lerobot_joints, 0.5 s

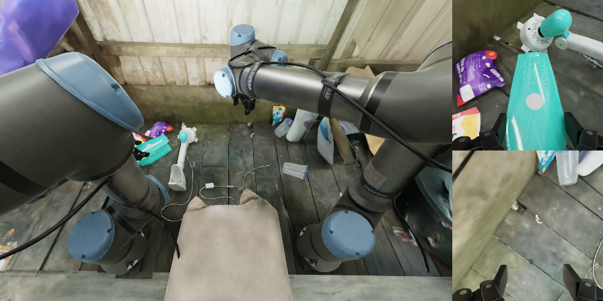R joints -47 -101 -97 -72 85 97, 514 -82 207, 7 -10 -99, -81 -58 0, 72. L joints -40 -79 -149 -48 53 105, 387 348 86, 40 -47 -78, -79 -62 -3, 75. Camera -118 0 765, 59 -2 -81, -1 -100 1
{"right_j1.pos": -47.4, "right_j2.pos": -100.8, "right_j3.pos": -96.9, "right_j4.pos": -72.2, "right_j5.pos": 84.7, "right_j6.pos": 97.1, "right_grip.pos": 83, "left_j1.pos": -39.6, "left_j2.pos": -78.9, "left_j3.pos": -149.3, "left_j4.pos": -48.3, "left_j5.pos": 53.3, "left_j6.pos": 104.6, "left_grip.pos": 86}

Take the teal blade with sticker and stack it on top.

{"right_j1.pos": -47.4, "right_j2.pos": -100.8, "right_j3.pos": -96.9, "right_j4.pos": -72.2, "right_j5.pos": 84.7, "right_j6.pos": 97.1, "right_grip.pos": 82, "left_j1.pos": -40.0, "left_j2.pos": -92.4, "left_j3.pos": -151.7, "left_j4.pos": -32.7, "left_j5.pos": 53.3, "left_j6.pos": 104.1, "left_grip.pos": 100}
